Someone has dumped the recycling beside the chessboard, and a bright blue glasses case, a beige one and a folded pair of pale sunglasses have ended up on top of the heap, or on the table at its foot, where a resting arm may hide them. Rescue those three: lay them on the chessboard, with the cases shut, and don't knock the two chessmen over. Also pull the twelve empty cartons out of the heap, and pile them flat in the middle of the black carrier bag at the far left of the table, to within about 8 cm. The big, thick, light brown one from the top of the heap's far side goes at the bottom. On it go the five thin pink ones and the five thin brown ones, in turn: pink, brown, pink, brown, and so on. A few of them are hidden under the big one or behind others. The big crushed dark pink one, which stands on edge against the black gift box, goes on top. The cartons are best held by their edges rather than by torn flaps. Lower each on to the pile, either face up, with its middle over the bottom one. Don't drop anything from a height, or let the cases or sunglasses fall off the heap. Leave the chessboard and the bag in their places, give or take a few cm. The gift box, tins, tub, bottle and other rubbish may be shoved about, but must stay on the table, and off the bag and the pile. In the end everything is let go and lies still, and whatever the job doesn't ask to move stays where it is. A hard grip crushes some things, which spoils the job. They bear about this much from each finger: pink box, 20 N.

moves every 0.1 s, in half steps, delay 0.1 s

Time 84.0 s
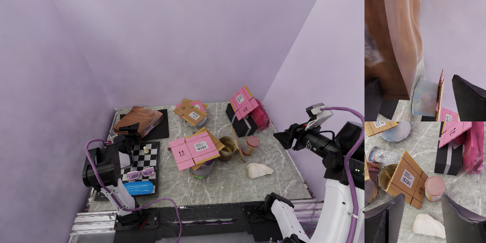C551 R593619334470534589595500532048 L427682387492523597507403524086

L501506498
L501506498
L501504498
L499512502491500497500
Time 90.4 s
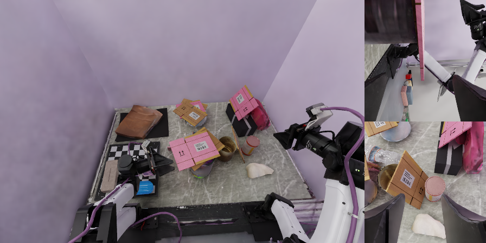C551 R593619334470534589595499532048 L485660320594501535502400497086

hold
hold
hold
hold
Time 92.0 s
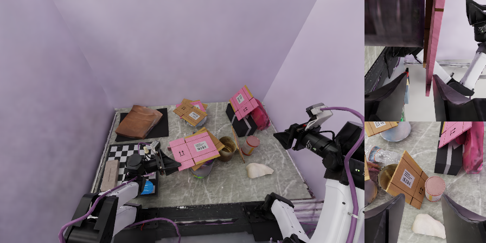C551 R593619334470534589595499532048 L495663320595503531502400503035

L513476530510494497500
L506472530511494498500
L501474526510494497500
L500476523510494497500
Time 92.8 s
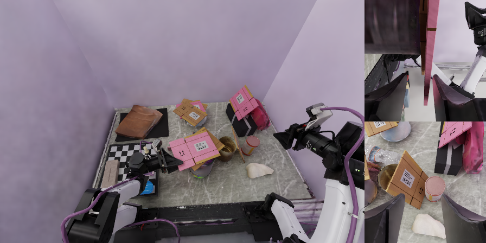C551 R593619334470534589595499532048 L496661323594502534502400500035

L500492506
hold
hold
hold
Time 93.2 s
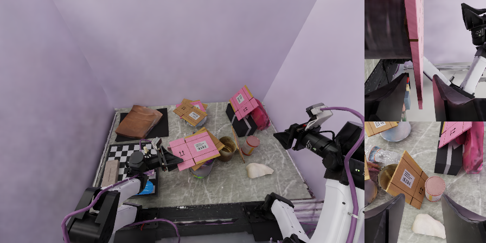C551 R593619334470534589595499532048 L496660324594501534501400498035

L500502500498500499466
L500502500498500499466
L500502500498500499478
hold
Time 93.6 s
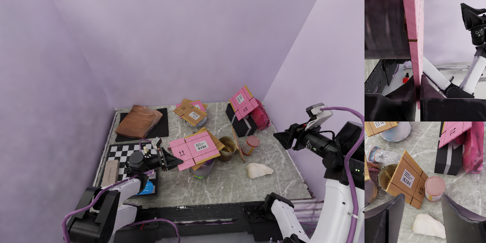C551 R593619334470534589595499532048 L496660324594500534501400498005

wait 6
L501488498
L500474500
L499454502
L497436503
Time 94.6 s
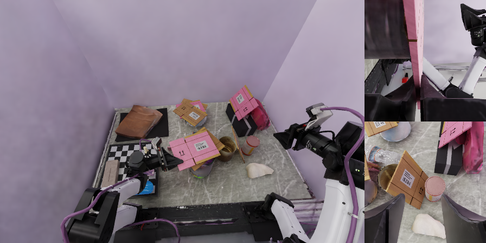C551 R593619334470534589595499532048 L496657324594500534501400498005

L480426521499496502496
L462430535495492502496
L443454554488486504496
L435476558486484504496
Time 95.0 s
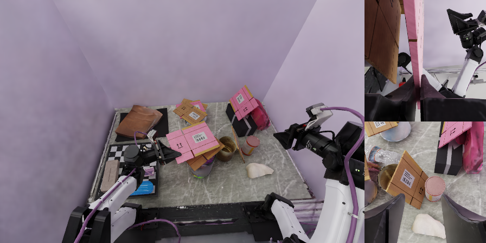C551 R593619334470534589595499532048 L492645330592498540501400495005

L436492554486484504496
L456500535488492504496
L457502538490488505496
L453502543494486504496
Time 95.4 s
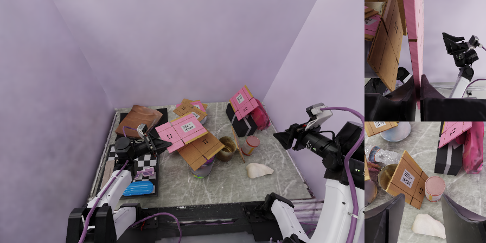C551 R593619334470534589595499532048 L483643339587502549502400501005

L442504556494478504496
L455506543494484504496
L456508546496480505496
L454510552496476505496
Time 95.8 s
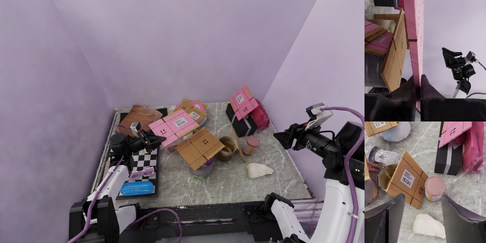C551 R593619334470534589595499532048 L476644346582505558503400505005

L443514565495470507496
L435522575494466506496
L435524575495466509496
L437526575495464509496
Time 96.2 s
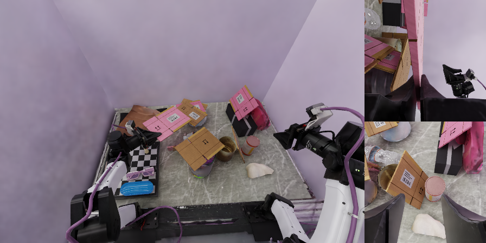C551 R593619334470534589595499532048 L467648356572509569503401510005

L435528575497464509496
L435530575497464509496
L433530576497464509496
L448516556501474509496
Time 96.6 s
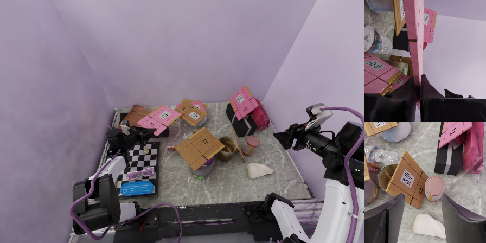C551 R593619334470534589595499532048 L459655367559516579503402518005

L446510555505474510496
L444510557506474513496
L434516568504470512496
L445510555505476510496
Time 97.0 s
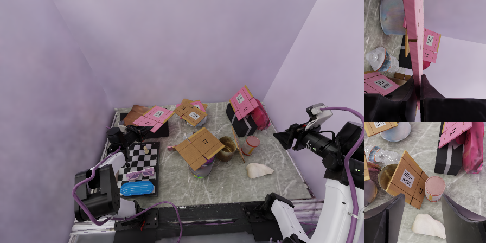C551 R593619334470534589595499532048 L452660375548521585503402522005

L441512553504474512496
L439512553504474512496
L431516563504470512496
L441510551504476512496
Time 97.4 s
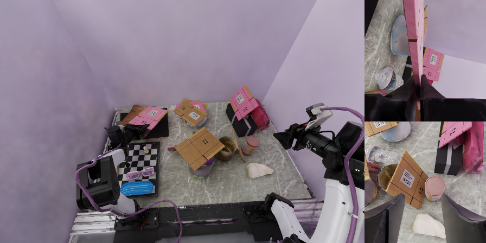C551 R593619334470534589595499532048 L444666382536525590503403526005

L441516547504476512496
L439518546504476512496
L442516545505478510496
L451526536505482510496
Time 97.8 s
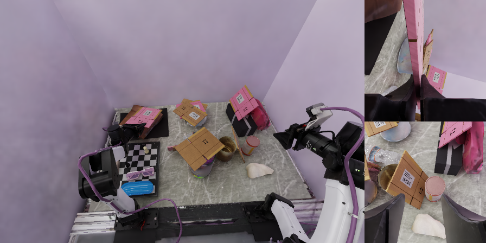C551 R593619334470534589595499532048 L437672388525529592502405530005

L463524525507486509496
L474508518509492510496
L480506514510494508496
L486504510510498508496
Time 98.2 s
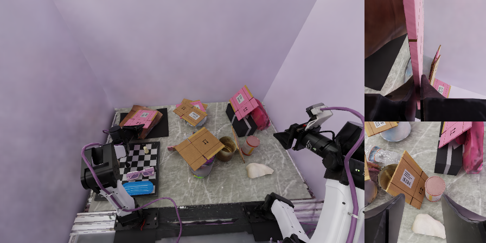C551 R593619334470534589595499532048 L434679391520532593502405532005

L489508507511498506496
L490512505509500505496
L491504501509500505496
L492504499509500505496
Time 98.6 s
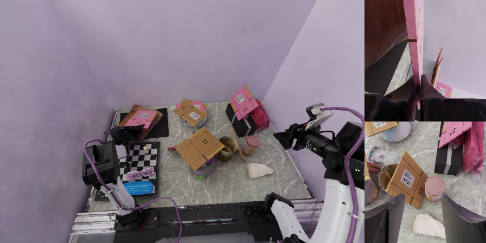C551 R593619334470534589595499532048 L433681392519530593502405530005

L492504497507500505496
L493512495507500505496
L494518494
L494514492
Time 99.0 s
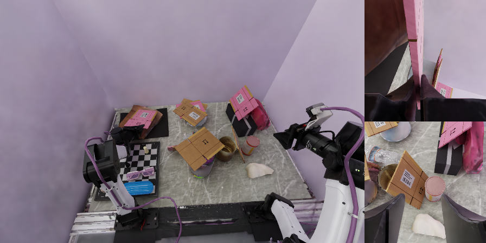C551 R593619334470534589595499532048 L433682393519528594503404528005

L495508490
L494502492
L494502492
L495502490
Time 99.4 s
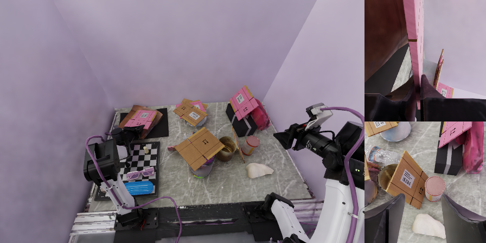C551 R593619334470534589595499532048 L433683393519528594503404528005

L495504490
L496504492
L499500496
hold
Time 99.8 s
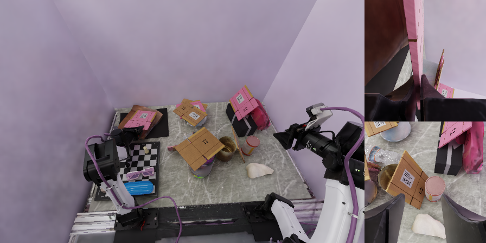C551 R593619334470534589595499532048 L432683392518528594504404527005

hold
hold
hold
L503498499500500500536
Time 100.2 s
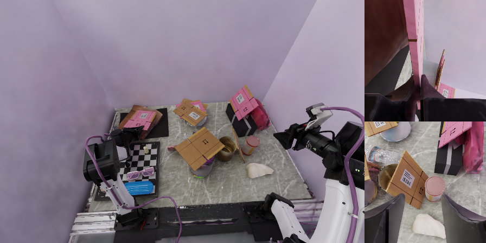C551 R593619334470534589595499532048 L432683392518527595505404527005

L503498499500500500536
L503498499498500499531
hold
hold
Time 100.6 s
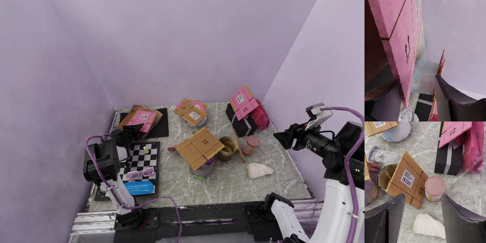C551 R593619334470534589595499532048 L432684392518527595505404527040

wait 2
L501504503491500501500
L501510504482500502500
L501516509470500506500
L498512516462498510500
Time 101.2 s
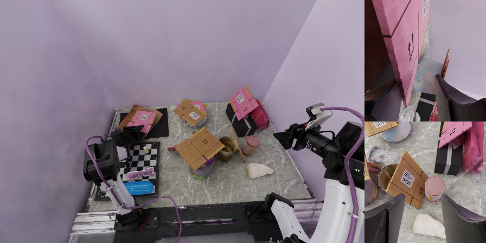C551 R593619334470534589595499532048 L433688390519535592504406535040

L492500504464498511500
L492500480466500511500
L492496446474500508500
L491488429483500505500
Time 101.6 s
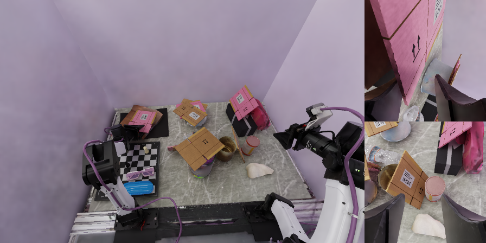C551 R593619334470534589595499532048 L432687390517549585509413548040

L505468415497506501500
L517460404506512496500
L545442397514524490500
L566426396521534488500
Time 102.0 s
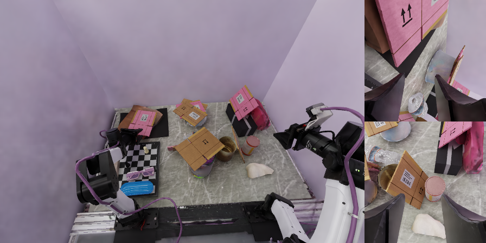C551 R593619334470534589595499532048 L433681376519548586510412547040

L580418393526540486500
L586414390529544485500
L580430401525542483500
L572444411519540483500
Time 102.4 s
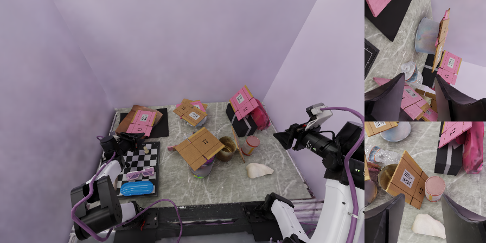C551 R593619334470534589595499532048 L444666361535532588513405529040

L567456420514538484500
L549474441507528486500
L552478442507530486500
L557478442508532484500
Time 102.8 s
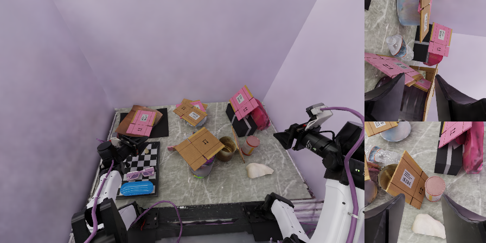C551 R593619334470534589595499532048 L452659352549522585513402518040

L561478437508532484500
L575478439512536483500
L584478443516538484500
L586486450514538484500
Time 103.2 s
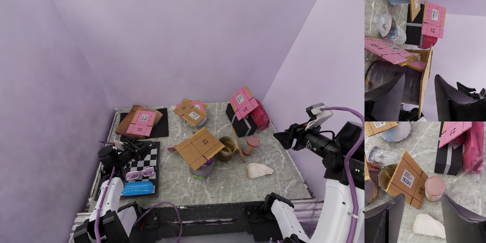C551 R593619334470534589595499532048 L461657343561514578510401510040

L587494459514534486500
L583496470513528488500
L580498477514522490500
L565502489510516491500
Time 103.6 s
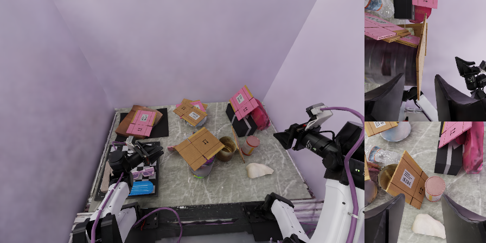C551 R593619334470534589595499532048 L475658336576506565506400503040

L547504498507506492500
L535502504506500494500
L528502506504498495500
L523502506502496494500
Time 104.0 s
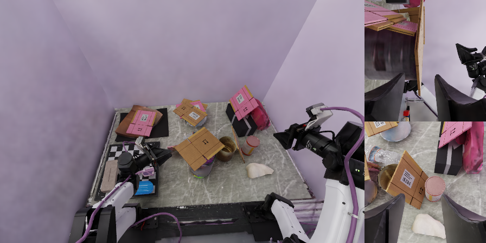C551 R593619334470534589595499532048 L483658334580502560504400499040

L519504507499496496500
L515508505498496495500
L515508505
L515510505
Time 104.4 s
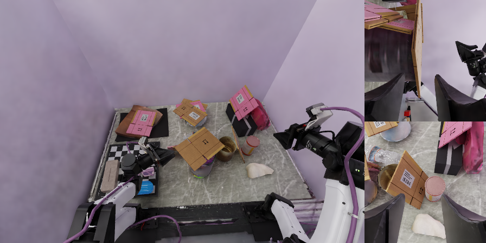C551 R593619334470534589595499532048 L486658334580500560503400497040

L515510505
L508508507
L501508509497496497500
L499508510497496497500
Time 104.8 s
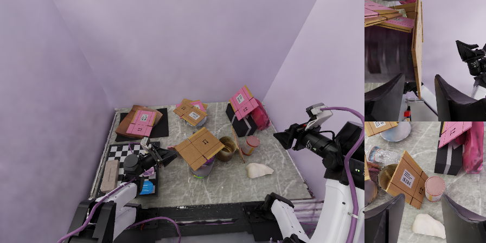C551 R593619334470534589595499532048 L488659334580500560503400496040

L499508508494496498500
L501506504494498498500
L499504504
L499504502
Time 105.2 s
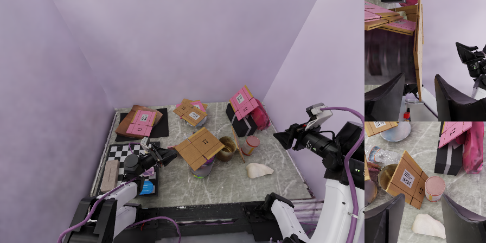C551 R593619334470534589595499532048 L488659334579500561502400497040

L499504502
L500504500
hold
hold
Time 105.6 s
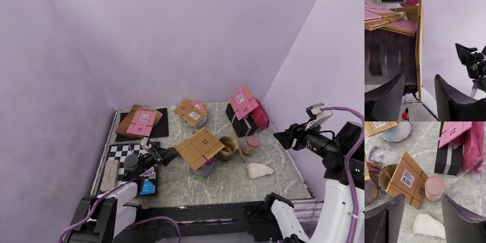C551 R593619334470534589595499532048 L488660334579500561502400499040

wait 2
L513500511502500501494
L525500519502500501494
L523498519502500501495
L520486526506498500500
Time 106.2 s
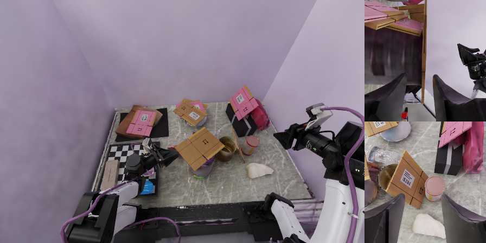C551 R593619334470534589595499532048 L491663334580504559502400503035

L518472532511496498500
L521470535511496498500
L518470528511498498500
L512470526511498498500
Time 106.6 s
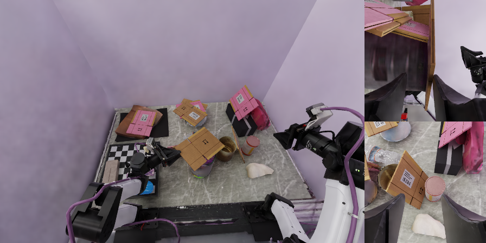C551 R593619334470534589595499532048 L493664337580504560503400503035

L512468526511498498500
L516470527511498498500
L518472526510500497500
L518472526510498497500
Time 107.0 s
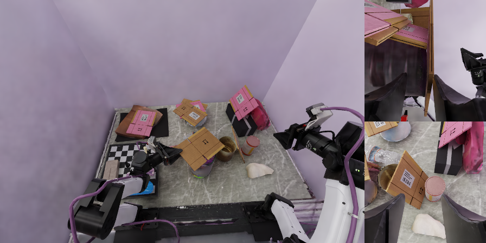C551 R593619334470534589595499532048 L495664338580504560503400503035

L514472522510498497500
L509470518511498498500
L503470516511498498500
L503472516510500497500
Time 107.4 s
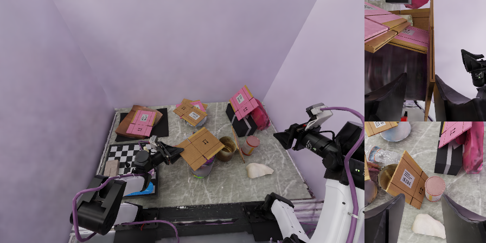C551 R593619334470534589595499532048 L496664339579504561503400503035

L504472514510500497500
L504472514510500497500
L502474511509500499500
L502484507
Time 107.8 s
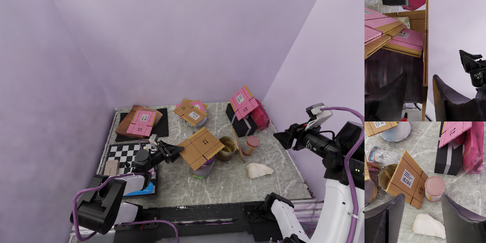C551 R593619334470534589595499532048 L497661341579501561502400499035

L499494502
hold
hold
L501500498500500500466
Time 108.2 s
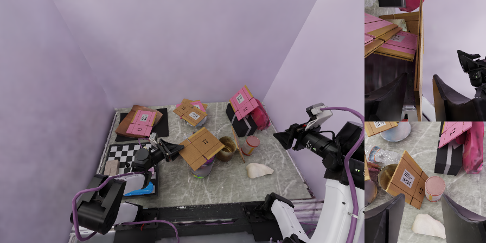C551 R593619334470534589595499532048 L497660342579500561501400498035

L501500498500500500466
L501500498500500500478
hold
hold
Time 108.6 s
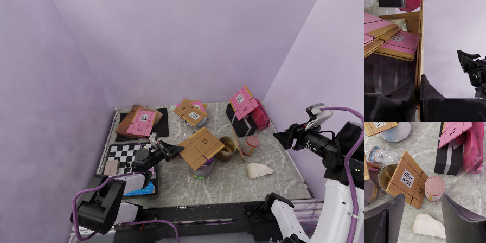C551 R593619334470534589595499532048 L497660342579500561501400498005

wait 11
L500490500
L500476500
L497454501
L498436506
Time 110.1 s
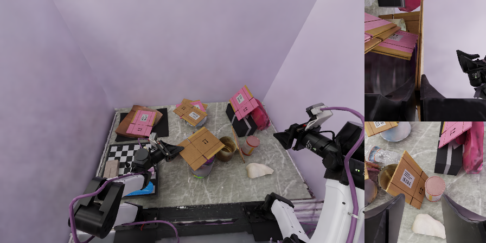C551 R593619334470534589595499532048 L496658341579500561501400498005

L474436525497490501496
L454448539492482504496
L452476538486480504496
L441498547483476505496
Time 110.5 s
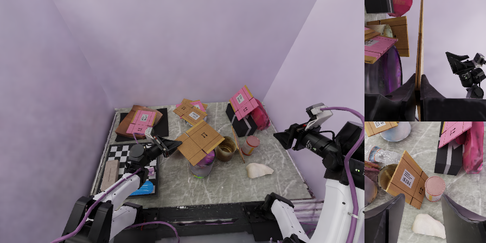C551 R593619334470534589595499532048 L492646344575498566501400495005

L436508549484474503496
L422508557484468503496
L417502562489466502496
L417498562490466503496
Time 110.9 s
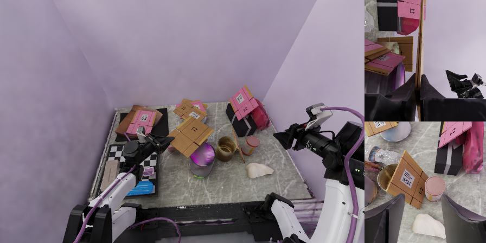C551 R593619334470534589595499532048 L482649351565505576502400505005

L417496560493466502496
L417502562493466502496
L416508564490466503496
L413514567490466503496
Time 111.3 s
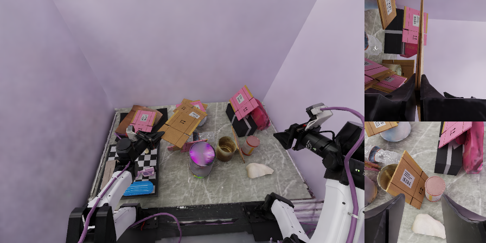C551 R593619334470534589595499532048 L469649358551508586502400508005

L411518566490466503496
L412518564490466503496
L412520564490466503496
L436512548495474502496
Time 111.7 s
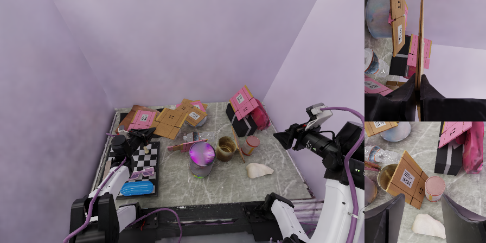C551 R593619334470534589595499532048 L457652367535514593502401514005

L436514549495474502496
L431518550495472502496
L417520560495468502496
L429512549497474503496
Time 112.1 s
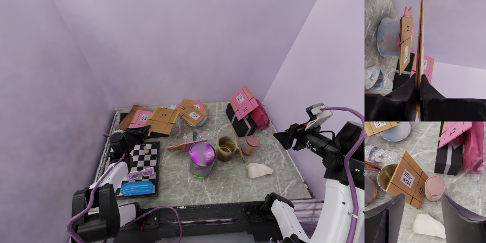C551 R593619334470534589595499532048 L448656373523519595500402519005

L429510549499474504496
L427510551501474504496
L415518559499468504496
L430514547501474504496
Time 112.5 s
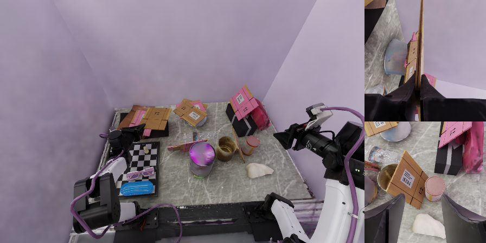C551 R593619334470534589595499532048 L439661379511523597498403524005

L428512547502474505496
L427506551505472504496
L413510560502468505496
L428506549503474503496
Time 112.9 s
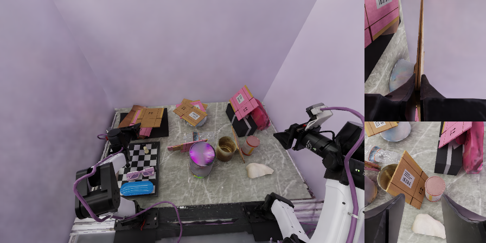C551 R593619334470534589595499532048 L430666384499527596497404527005

L429512545503474503496
L430518543503474503496
L433518544504476501496
L442528537504480501496
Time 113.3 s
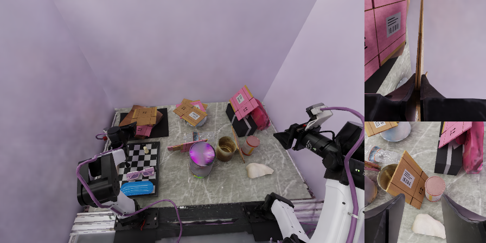C551 R593619334470534589595499532048 L422671389488531594495405530005

L454524528508484501496
L467514522510488501496
L474512518511492500496
L479508516511494500496
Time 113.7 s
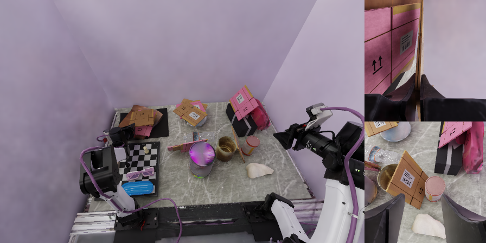C551 R593619334470534589595499532048 L419677391483532593495405531005

L483510513511496500496
L482516509509496499496
L485510507507496498496
L485510505507496498496
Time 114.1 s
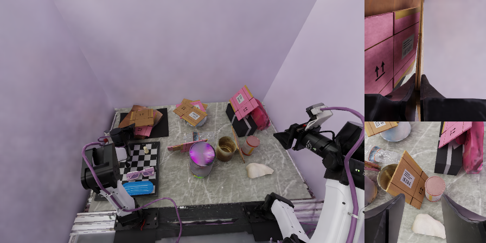C551 R593619334470534589595499532048 L418679393482530594495405529005

L487514502505496498496
L487520502505496498496
L487528500
L488522498
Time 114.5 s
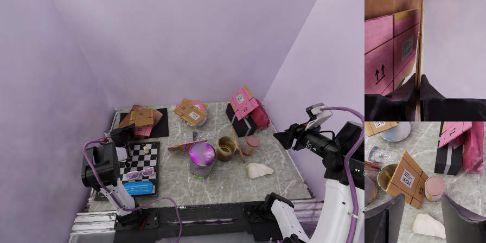C551 R593619334470534589595499532048 L418680393482528594496404528005

L489518496
L489512496
L489512496
L489514496
